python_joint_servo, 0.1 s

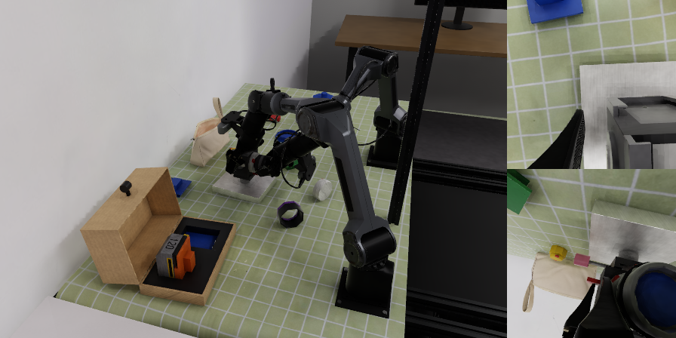R joints 64 117 -76 -56 58 -86, 319 -1 86, 71 -21 -67, 8 97 -23, 51. L joints -43 124 -102 15 55 -40, 400 0 90, 43 -7 -90, -13 -99 1, 96. Camera 0 1059 745, 27 -81 -52, -95 -32 0
right.servo_j([1.119, 2.047, -1.320, -0.978, 1.011, -1.500])
right.gripper.move(0.051)
left.servo_j([-0.757, 2.165, -1.781, 0.260, 0.968, -0.697])
left.gripper.move(0.096)

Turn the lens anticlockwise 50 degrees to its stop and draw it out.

right.servo_j([1.151, 2.025, -1.287, -0.968, 1.016, -1.456])
right.gripper.move(0.011)
left.servo_j([-0.756, 2.171, -1.792, 0.254, 0.989, -0.683])
